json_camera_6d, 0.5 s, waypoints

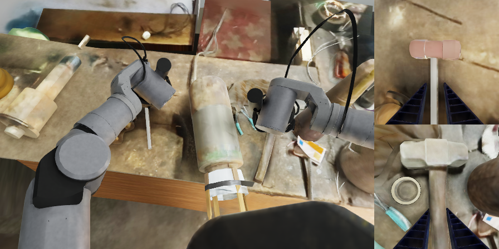R 295 9 785, 31 12 94, 91 23 -33, 30. L -148 -83 831, -19 1 98, 98 -8 19, 32. Camera 719, 0 -46 -89
{"right": {"position": [0.295, 0.009, 0.785], "rotation": [0.258, -0.966, 0.033, 0.913, 0.232, -0.334], "gripper": 0.030}, "left": {"position": [-0.148, -0.083, 0.831], "rotation": [-0.082, -0.997, -0.001, 0.978, -0.081, 0.195], "gripper": 0.032}}

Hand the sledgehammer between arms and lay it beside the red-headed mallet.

{"right": {"position": [0.269, -0.020, 0.705], "rotation": [0.286, -0.957, 0.058, 0.942, 0.269, -0.199], "gripper": 0.000}, "left": {"position": [-0.138, -0.083, 0.735], "rotation": [-0.192, -0.981, -0.007, 0.981, -0.192, -0.036], "gripper": 0.057}}
